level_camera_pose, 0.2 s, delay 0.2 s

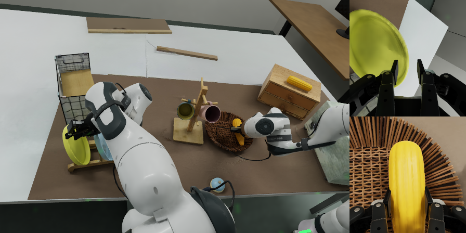R 530 931 792, 12 81 58, 99 -12 -3, 46. L -245 750 517, -72 69 -11, -60 -69 -41, 34. Camera 966, 14 74 66, 98 -18 0
R632733448512581558599488497046 L439687379428569489440431459034

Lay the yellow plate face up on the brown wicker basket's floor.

R632733448512581558599488497006 L434690380428569489441432457034
